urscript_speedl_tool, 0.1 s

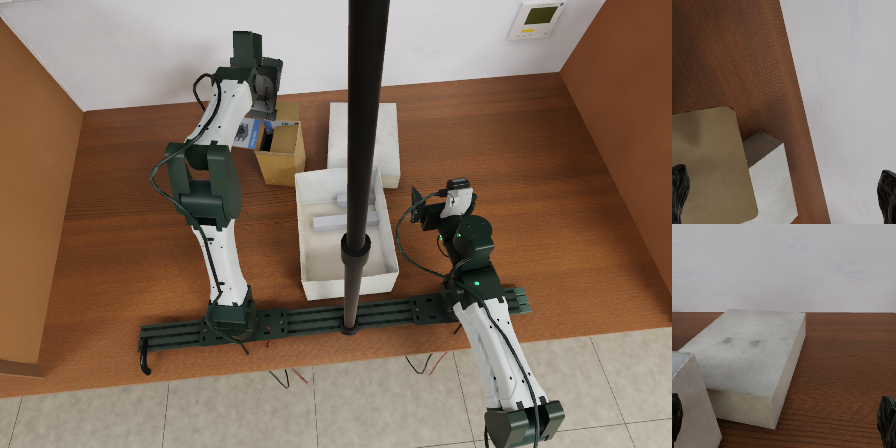R 213 702 450, -21 8 98, 98 5 20, 93. L -173 665 729, 12 71 69, 19 -70 69, 93. Camera 890, -1 89 46, 100 2 0

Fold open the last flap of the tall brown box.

speedl(in_tool([0.000, 0.000, 0.000, 0.00, 0.00, 0.00]), a=5) # right
rq_move(0) # right
speedl(in_tool([-0.041, -0.042, -0.033, 0.18, -0.32, 0.62]), a=5) # left
rq_move(0) # left
